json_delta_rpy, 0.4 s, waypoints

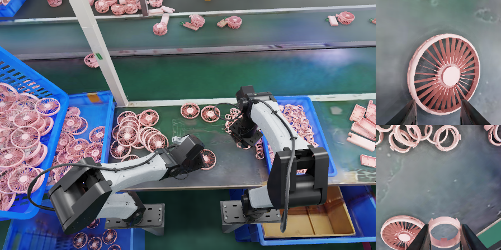R 226 -192 109, -2 1 -100, -75 -66 1, 26. L 184 -28 45, 34 -41 -85, 13 -87 48, 37. Camera -119 3 825, 52 0 -86, -3 -100 -2

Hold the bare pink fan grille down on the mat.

{"right": {"position": {"x": -1.5, "y": 48.6, "z": -12.3}, "rotation": {"roll": 0.0, "pitch": -1.1, "yaw": -3.9}, "grip": 0.21}, "left": {"position": {"x": 1.8, "y": -8.0, "z": 16.8}, "rotation": {"roll": -14.9, "pitch": 0.6, "yaw": 9.3}, "grip": 0.15}}
